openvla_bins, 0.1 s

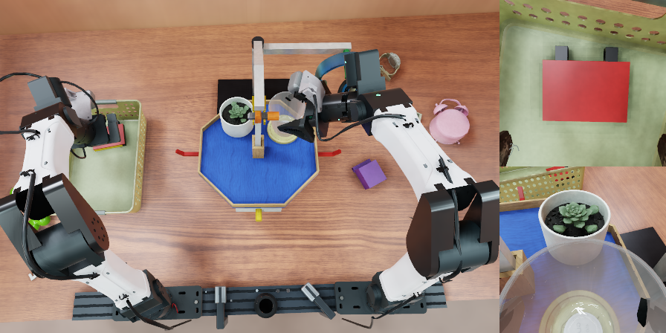R 82 -117 784, -83 1 56, 24 -90 37, 77. L -375 -78 884, -5 -1 100, 98 -20 4, 93. Camera 895, -1 -32 -95

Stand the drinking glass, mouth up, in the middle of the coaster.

128 128 128 128 128 128 112 128 128 128 128 128 128 255
